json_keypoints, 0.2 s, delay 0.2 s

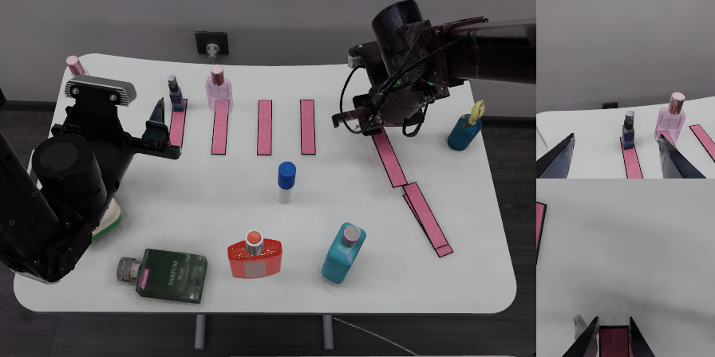R 417 -181 53, 27 6 -96, 25 -97 1, 23. L 398 171 136, 96 -21 -17, -21 -98 1, 65. Camera -5 -5 691, 45 -1 -89, 0 -100 1
{"right": {"points": [384.6, -188.4, 168.1, 411.7, -160.1, 52.7, 422.4, -201.4, 53.0]}, "left": {"points": [282.5, 196.2, 156.7, 389.1, 129.6, 136.4, 407.0, 212.6, 135.8]}}

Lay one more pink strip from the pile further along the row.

{"right": {"points": [430.5, -164.4, 164.3, 459.7, -144.3, 48.5, 463.4, -176.6, 48.4]}, "left": {"points": [282.6, 196.3, 156.7, 389.2, 129.5, 136.5, 407.1, 213.0, 135.9]}}
